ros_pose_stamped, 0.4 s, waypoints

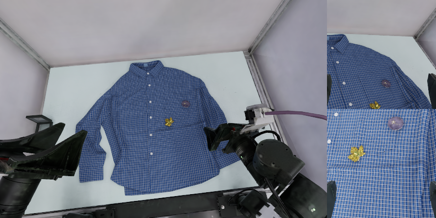R 262 -187 265, 89 20 -41, 12 -97 -21, 84. L 255 202 410, 91 -40 9, -40 -80 45, 84. Camera 149 0 754, 37 -4 -93, -10 -99 0
right_pose: {position: {x: 0.2623, y: -0.1874, z: 0.2653}, orientation: {x: -0.841, y: 0.007, z: -0.527, w: 0.123}}
right_gripper: {position: 0.0836}
left_pose: {position: {x: 0.2546, y: 0.2020, z: 0.4097}, orientation: {x: 0.675, y: 0.018, z: 0.667, w: 0.316}}
left_gripper: {position: 0.0836}

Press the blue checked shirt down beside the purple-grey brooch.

right_pose: {position: {x: 0.3260, y: -0.1712, z: 0.2041}, orientation: {x: -0.896, y: 0.017, z: -0.436, w: 0.080}}
left_pose: {position: {x: 0.2757, y: 0.2043, z: 0.3642}, orientation: {x: 0.784, y: -0.044, z: 0.575, w: 0.229}}
